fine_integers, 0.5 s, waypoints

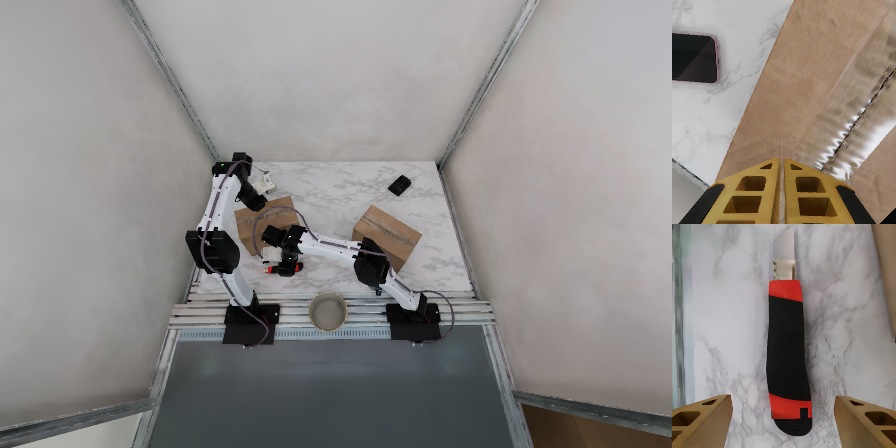R 176 185 77, -2 29 -96, 100 5 0, 60. L 367 286 194, 14 -10 -99, -70 -72 -3, 0. Camera -157 1 984, 49 -1 -87, -1 -100 1
17565,18473,7724,-20038,-21164,-2928,5953,36698,28575,19351,28665,-11652,2552,0

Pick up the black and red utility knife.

17504,18159,7147,-20099,-21456,-2744,5792,35468,28805,21499,28549,-11597,1830,0
